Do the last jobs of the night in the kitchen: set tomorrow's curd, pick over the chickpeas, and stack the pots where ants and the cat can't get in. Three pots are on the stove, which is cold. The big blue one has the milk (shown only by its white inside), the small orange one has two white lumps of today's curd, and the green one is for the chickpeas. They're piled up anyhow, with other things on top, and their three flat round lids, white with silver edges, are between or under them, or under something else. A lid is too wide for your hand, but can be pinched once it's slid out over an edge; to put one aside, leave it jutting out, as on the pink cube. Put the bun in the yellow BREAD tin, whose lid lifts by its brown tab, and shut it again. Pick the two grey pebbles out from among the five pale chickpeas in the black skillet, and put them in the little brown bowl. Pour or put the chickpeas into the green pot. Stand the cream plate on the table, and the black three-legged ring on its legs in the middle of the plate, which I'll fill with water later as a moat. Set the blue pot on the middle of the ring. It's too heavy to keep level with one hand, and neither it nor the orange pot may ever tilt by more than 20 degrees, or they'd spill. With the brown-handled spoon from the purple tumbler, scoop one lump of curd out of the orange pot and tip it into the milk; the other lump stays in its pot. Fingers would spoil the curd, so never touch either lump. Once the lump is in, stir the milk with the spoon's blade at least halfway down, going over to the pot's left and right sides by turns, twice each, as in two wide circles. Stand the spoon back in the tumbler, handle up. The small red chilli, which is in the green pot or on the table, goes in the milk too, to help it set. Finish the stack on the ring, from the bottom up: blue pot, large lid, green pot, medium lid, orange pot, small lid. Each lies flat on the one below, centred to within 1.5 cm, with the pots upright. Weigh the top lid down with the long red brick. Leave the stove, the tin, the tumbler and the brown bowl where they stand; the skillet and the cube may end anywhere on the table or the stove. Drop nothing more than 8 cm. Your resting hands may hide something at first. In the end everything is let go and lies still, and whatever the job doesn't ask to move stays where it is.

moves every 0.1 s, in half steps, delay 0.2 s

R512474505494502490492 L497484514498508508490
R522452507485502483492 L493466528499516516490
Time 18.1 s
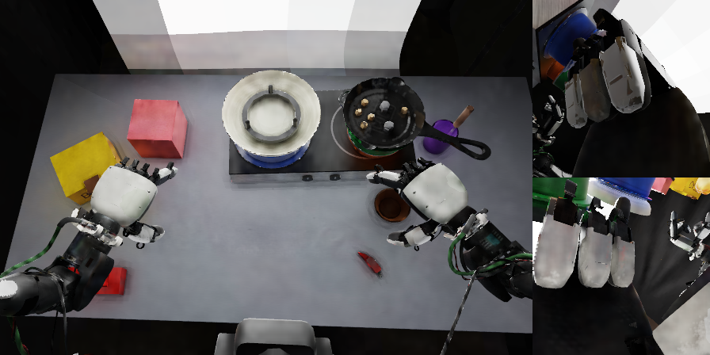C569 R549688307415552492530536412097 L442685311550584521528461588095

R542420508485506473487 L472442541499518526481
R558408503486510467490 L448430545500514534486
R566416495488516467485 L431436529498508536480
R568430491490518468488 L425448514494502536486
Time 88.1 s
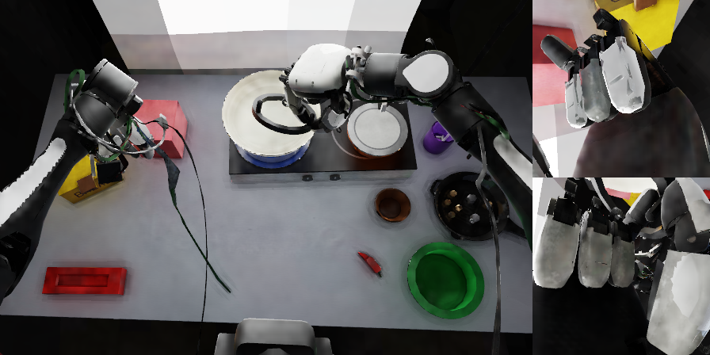C569 R512658336452568445572495431008 L434681335552585506415550517024

R515480487477510511495 L573482518501482486505
R515482489479510511495 L569482519501482486505
R515484487479510511495 L571484519501482486500
R515484485477510513495 L575484518501482484500
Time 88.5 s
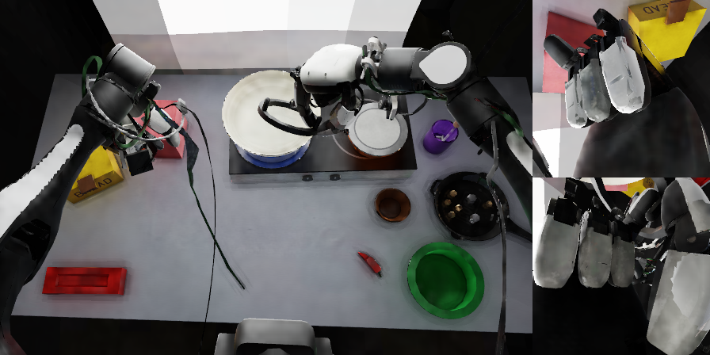C569 R514655333445556438569489428008 L445678339557581514418557508027

R513484485479510511495 L571484517501484486500
R517486485473512513495 L569482517501484486500
R519488481469514516495 L569482517501482486500
R523490479465516516495 L545490510502490492500
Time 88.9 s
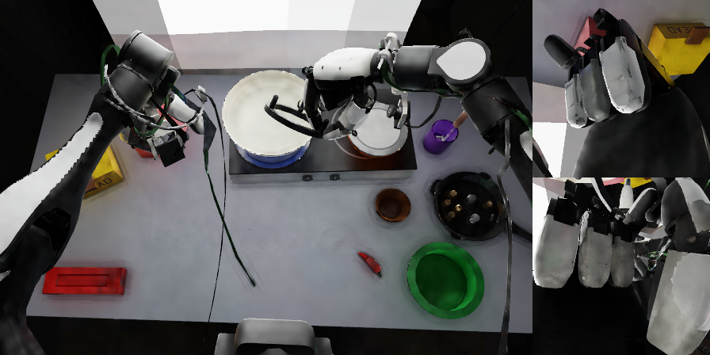C569 R516652330436541435565482426008 L458675342563574524424565498027

R525492477465516516495 L520498501
R523494477467514516495
R523496477467514516495
R523498477465516516495
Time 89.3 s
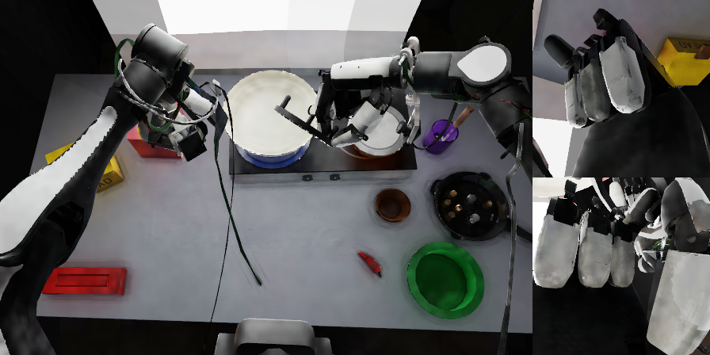C569 R520650324425515435559470425008 L465673344565571528428569494028

R523500477465516516495
R523504477465516516495
R521504475465516518495
R521508473465514518495
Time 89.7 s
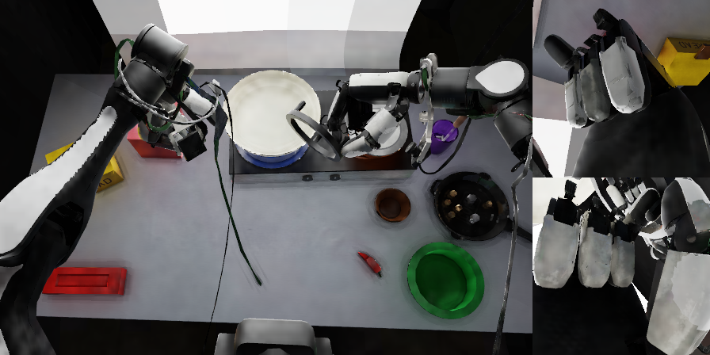C569 R524650320418491443555458428008 L465673344565571528428569494028

R521510473463514518495
R521512473463514516495
R521514473463516516495
R519516473465516518495
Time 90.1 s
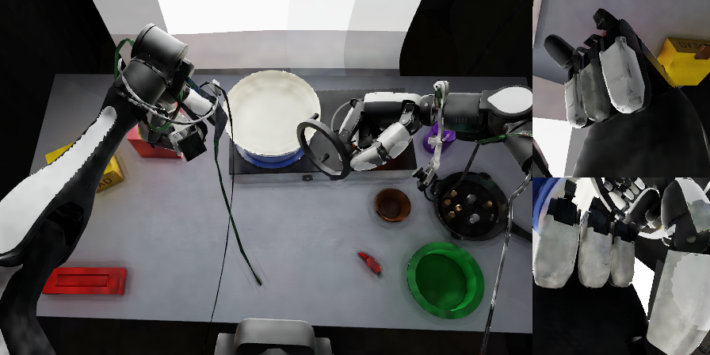C569 R527652315415469457553447434008 L465673344565571528428569494028

R521518475465516518495
R521520475463514518495
R519520473463514516495
R519520473463514516495
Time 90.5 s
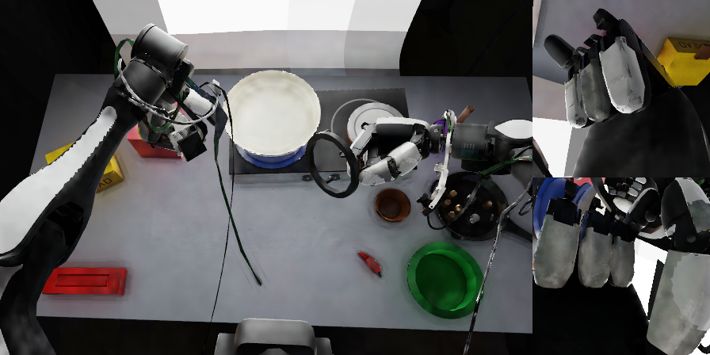C569 R531656310417450476553438443008 L465673344565571528428569494028

R519520471465514518495
R519522473465514518495
R517520475465514518495
R509512484477510511495
